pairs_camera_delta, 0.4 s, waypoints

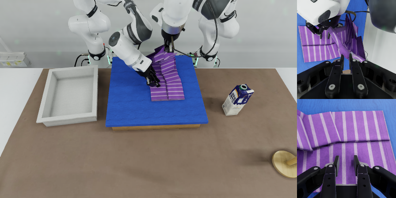R 50 -88 995, 58 48 65, 0 80 -60, 32. L 83 -238 838, -4 23 97, -9 -97 23, 14. Camera 882, 1 -58 -81

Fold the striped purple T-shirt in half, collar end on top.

R: position x=-39 y=-18 z=-3 rotation rx=+1.0 ry=-3.6 rz=+2.4 grip=+1 | L: position x=+6 y=+74 z=-10 rotation rx=+3.7 ry=+0.4 rz=-5.3 grip=-14
